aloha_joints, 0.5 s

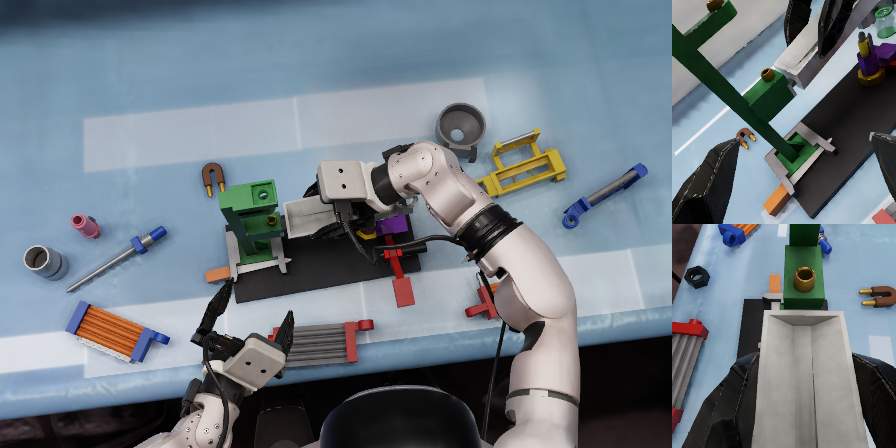R joints -78 -30 60 40 41 13 64, 336 40 134, -7 80 -60, 100 8 0, 50. L joints 19 88 -27 -56 -32 5 37, 224 120 142, 87 -36 -35, -48 -77 -42, 79. Camera 86 37 952, 28 -3 -96, -10 -100 0
[0.326, 1.537, -0.471, -0.986, -0.563, 0.094, 0.648, 0.95, -1.359, -0.518, 1.055, 0.700, 0.709, 0.228, 1.125, 0.60]

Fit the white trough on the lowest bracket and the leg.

[0.326, 1.537, -0.471, -0.986, -0.563, 0.094, 0.648, 0.96, -1.363, -0.493, 1.058, 0.707, 0.708, 0.236, 1.107, 0.09]
